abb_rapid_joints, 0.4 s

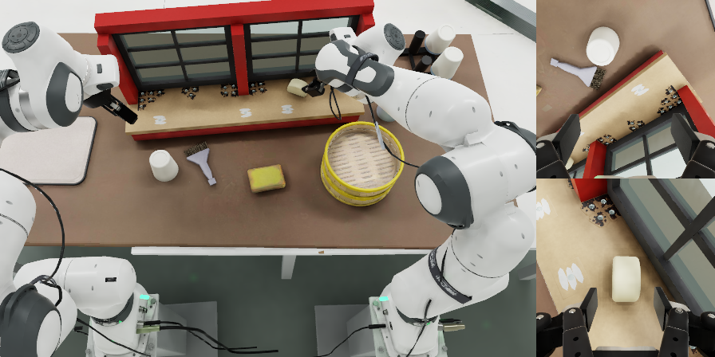R joints 15 7 5 -121 42 149 -80, 605 -135 141, 29 50 -82, 91 -40 8, 59. L joints -2 -38 -5 -139 -12 113 37, 407 349 276, 21 -15 -97, 59 81 0, 87. Camera -175 -22 1135, 42 1 -91, 0 -100 -1
T_ROB_R: MoveAbsJ [15.1,7.3,4.5,-120.8,42.4,148.9,-79.9], vmax, fine, tool0;
T_ROB_R: g_MoveTo 59.0;
T_ROB_L: MoveAbsJ [-1.7,-38.0,-4.9,-138.9,-12.4,113.4,37.4], vmax, fine, tool0;
T_ROB_L: g_MoveTo 87.2;

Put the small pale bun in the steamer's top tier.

T_ROB_R: MoveAbsJ [16.4,15.5,6.1,-116.7,44.8,153.8,-81.7], vmax, fine, tool0;
T_ROB_R: g_MoveTo 58.6;
